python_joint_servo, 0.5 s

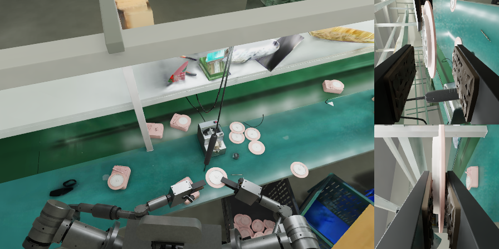R joints 71 -124 -61 -115 94 92 2, 294 -202 242, 42 91 0, -1 1 -100, 7. L joints 66 95 -20 -119 32 46 36, 266 -96 248, 49 -85 -21, -11 18 -98, 29. Camera -98 -49 1263, 57 3 -82, 6 -100 0
right.servo_j([1.244, -2.165, -1.063, -2.004, 1.642, 1.600, 0.035])
right.gripper.move(0.007)
left.servo_j([1.148, 1.665, -0.350, -2.083, 0.556, 0.807, 0.624])
left.gripper.move(0.029)

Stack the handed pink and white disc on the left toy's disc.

right.servo_j([1.225, -2.114, -1.109, -2.003, 1.678, 1.547, 0.038])
right.gripper.move(0.005)
left.servo_j([1.233, 1.742, -0.402, -1.915, 0.804, 0.577, 0.479])
left.gripper.move(0.030)
